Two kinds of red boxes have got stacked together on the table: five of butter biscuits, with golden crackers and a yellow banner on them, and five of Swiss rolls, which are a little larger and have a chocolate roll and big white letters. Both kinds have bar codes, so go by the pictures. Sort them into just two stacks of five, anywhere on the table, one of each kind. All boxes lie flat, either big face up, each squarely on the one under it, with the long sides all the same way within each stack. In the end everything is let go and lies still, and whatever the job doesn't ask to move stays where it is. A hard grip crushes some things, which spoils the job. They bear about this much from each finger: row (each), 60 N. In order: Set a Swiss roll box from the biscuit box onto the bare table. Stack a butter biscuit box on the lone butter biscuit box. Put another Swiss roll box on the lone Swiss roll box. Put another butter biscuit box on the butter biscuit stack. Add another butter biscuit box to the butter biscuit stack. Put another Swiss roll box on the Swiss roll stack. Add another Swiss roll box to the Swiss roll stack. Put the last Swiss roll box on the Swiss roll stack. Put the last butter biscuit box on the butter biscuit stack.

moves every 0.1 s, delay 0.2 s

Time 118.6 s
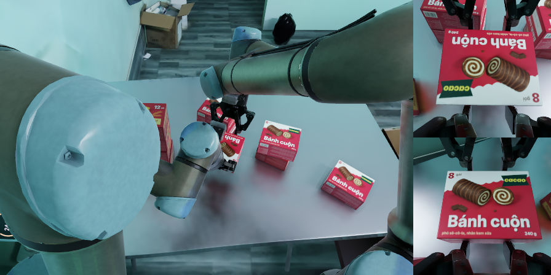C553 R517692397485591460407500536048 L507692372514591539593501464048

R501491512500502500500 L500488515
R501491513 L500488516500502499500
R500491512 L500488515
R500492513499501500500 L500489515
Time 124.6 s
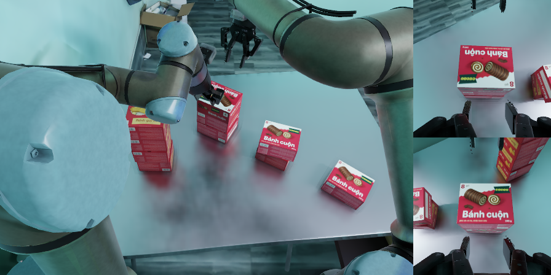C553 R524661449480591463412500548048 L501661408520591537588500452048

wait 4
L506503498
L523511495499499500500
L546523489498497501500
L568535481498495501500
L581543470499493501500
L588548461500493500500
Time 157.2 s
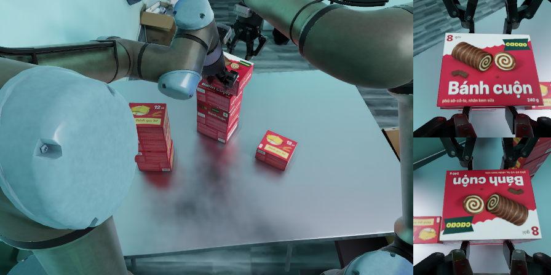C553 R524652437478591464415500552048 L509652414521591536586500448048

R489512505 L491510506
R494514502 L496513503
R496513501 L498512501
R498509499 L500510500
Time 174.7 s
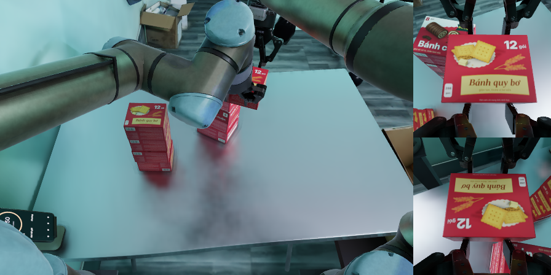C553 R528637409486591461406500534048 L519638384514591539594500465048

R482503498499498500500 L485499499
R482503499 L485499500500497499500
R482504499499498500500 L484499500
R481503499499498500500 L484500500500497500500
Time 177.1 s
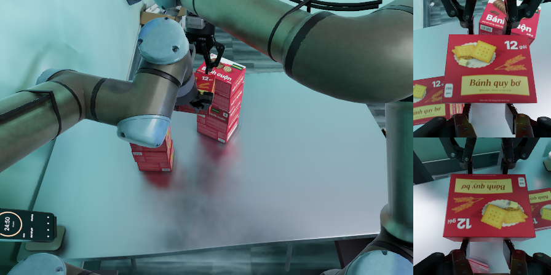C553 R493642408492591459402500519048 L488643382507591541598500481048

R483504498 L486501500500497500500
R482505498499498500500 L485501500
R482505498499498500500 L485501500501498500500
R482505498499497500500 L485501500501498500500
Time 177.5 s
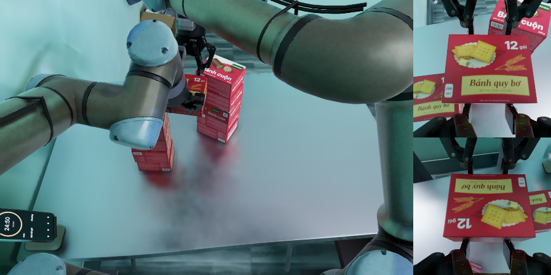C553 R488643408493591459401500516048 L483644381507591541599500484048

R482505498 L486500500
R482505498500498500500 L485501500501498500500
R482505498500498499500 L485501500501498499500
R482505498500497500500 L486501500501497499500
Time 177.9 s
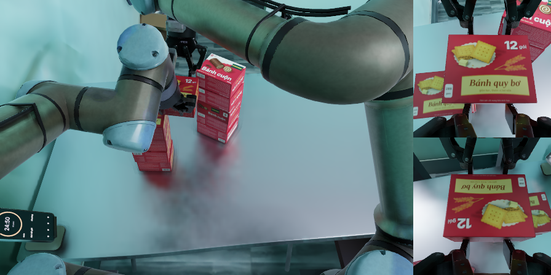C553 R482644408494591458401500513048 L478645381505591541599501486048

R482505499 L486500500
R483505498499498500500 L486500500500498500500
R482505498499498499500 L485501500500498500500
R482505498 L485501500500497500500
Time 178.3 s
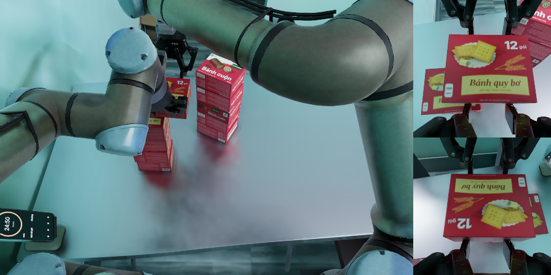C553 R476645407495591459401500511048 L473646381505591542599500489048

R482505498499497500500 L485501500
R483505498 L486500500501498500500
R483505498499497500500 L486501500
R483506498 L486502500501498500500
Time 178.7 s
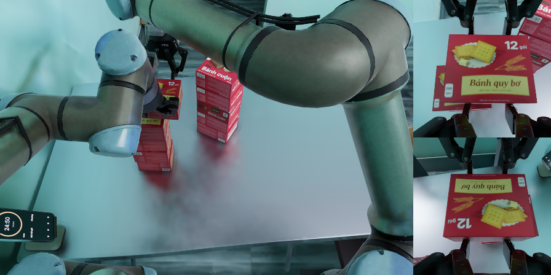C553 R470646407497591458400500508048 L468647381503591541600500492048

R482506498500498500500 L486502500501498500500
R483507498500498500500 L486502500501497500500
R482506498500497500500 L485502500
R483506498 L486502501501498500500
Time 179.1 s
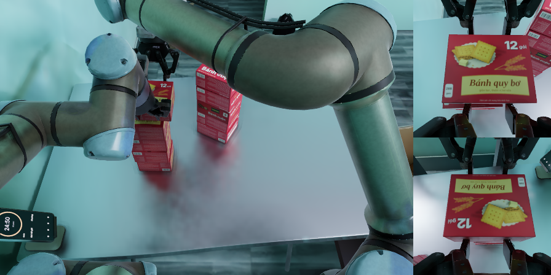C553 R464648407498591458400500506048 L463649380502591542600500494048

R486510498 L489506500
R489513498499499499500 L492509501501498500500
R493514498 L495509501
R496513498 L498508501
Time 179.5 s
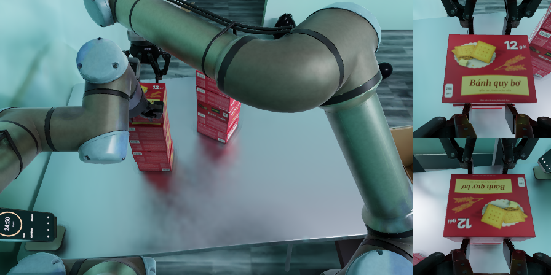C553 R459650407498591458400500503048 L458651380501591542600501497048

R499509498 L499505501
R499508498 L500505501
R499505500 L500502499
R499504501 L500500498
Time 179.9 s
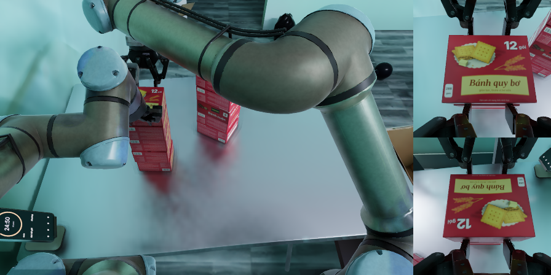C553 R458653407499591458400500503048 L457654380501591542600501498048

R500501506 L500497492
R500498511 L500495488
R501493511 L500490487
R502491507 L501487491
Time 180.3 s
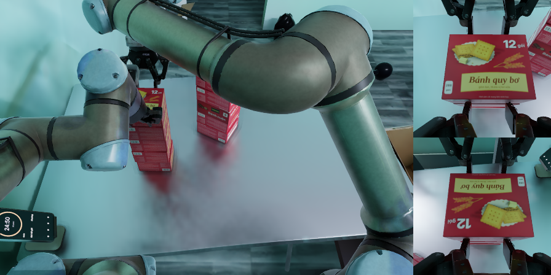C553 R458653408499591458400501503048 L457654378501591543600501498048

R502488504 L501484493
R502488505 L502483494
R502487505 L502483493
R503487505 L502483493
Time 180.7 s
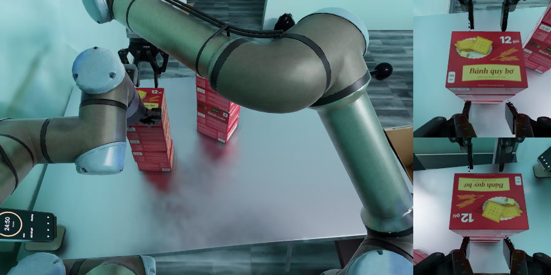C553 R458649410499591458400500503048 L458650375501591542600500498048

R502488504 L501484493
R503489503500500500539 L503484492500500500539
R505490501500500500539 L504485491500500500539
R507490500500500500539 L506486490500500500537
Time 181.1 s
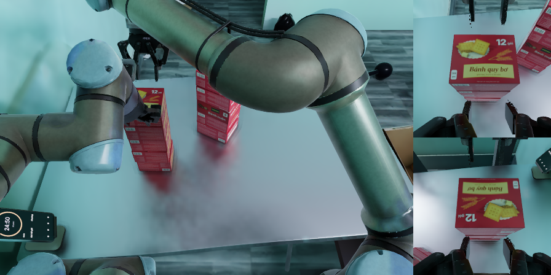C553 R459644411499591458400500503049 L458645372501591542600500498048

R506487499500500500527 L505486490500500500525
R506487499500500500514 L506486490500500500513
R506487499 L505486491
R507487499 L506486490
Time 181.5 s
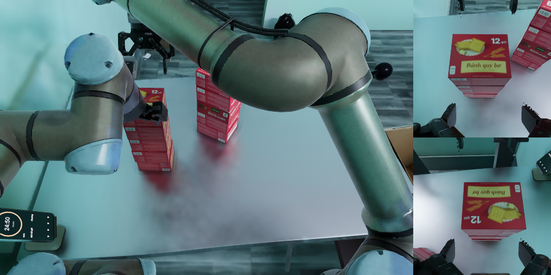C553 R461640411500591458400501503087 L460640369501591542600500498086

R506487500 L505486491
R506487499 L506486490
R506487499 L505487490
R507487499 L506487489
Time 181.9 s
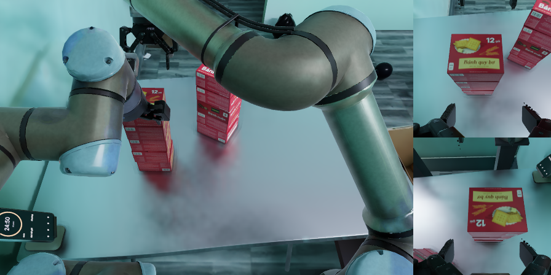C553 R463636411499591458400501503088 L462636365501591542600500498087

R507488499 L506486490
R504491500 L504490494
R502495500 L502494497
L500499500
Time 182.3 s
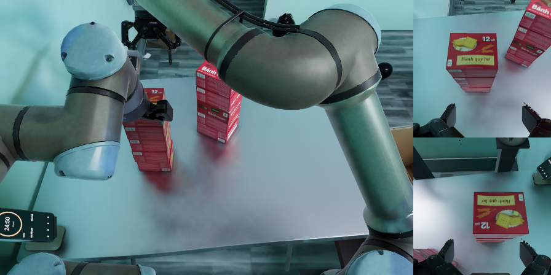C553 R465632410499591458400501503088 L464632361501591542600500498087

hold
hold
hold
hold
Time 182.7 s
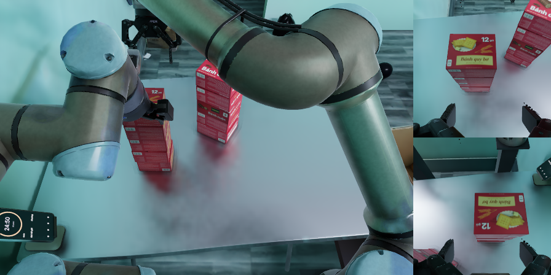C553 R466631410499591458400501503088 L464631361501591542600500498087

hold
hold
hold
hold
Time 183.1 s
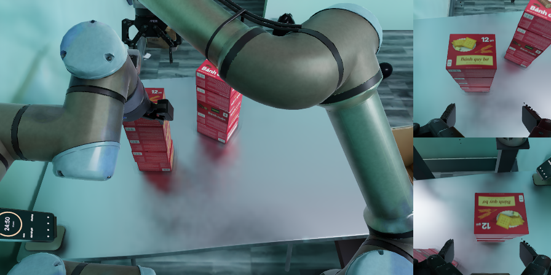C553 R466631410499591458400501503088 L464631361501591542600500498087

hold
hold
hold
hold
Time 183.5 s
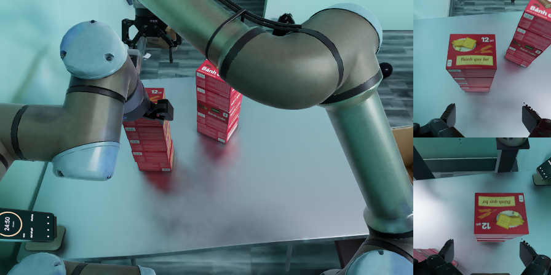C553 R466631410499591458400501503088 L464631361501591542600500498087

done
